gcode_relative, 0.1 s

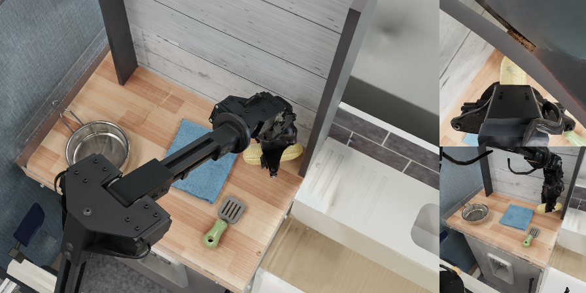R 386 -85 50, 11 -2 -99, -78 -62 -7, 31. Camera 28 -209 859, 37 21 -90, 50 -87 0

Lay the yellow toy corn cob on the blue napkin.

G91 G1 X0.8 Y-0.3 Z-0.5 A0.0 B0.0 C0.0 S19.6
